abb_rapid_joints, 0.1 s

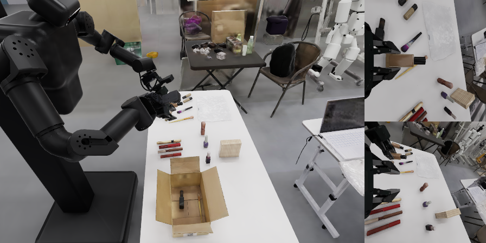R joints -39 -30 66 -105 -105 13 -50, 450 47 204, 51 46 -72, 9 -87 -49, 38. L joints -5 57 -31 -104 64 37 16, 423 289 85, 55 -19 -81, -28 -96 4, 33. Camera 492 -793 860, 0 77 -64, 100 -1 0
T_ROB_R: MoveAbsJ [-39.4,-30.4,65.9,-104.8,-104.7,13.3,-50.5], vmax, fine, tool0;
T_ROB_R: g_MoveTo 38.5;
T_ROB_L: MoveAbsJ [-5.4,56.7,-30.5,-103.9,64.1,37.1,16.1], vmax, fine, tool0;
T_ROB_L: g_MoveTo 33.0;

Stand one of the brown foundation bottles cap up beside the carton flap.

T_ROB_R: g_MoveTo 39.8;
T_ROB_L: MoveAbsJ [-4.0,54.8,-32.2,-106.5,60.3,33.2,16.5], vmax, fine, tool0;
T_ROB_L: g_MoveTo 0.0;
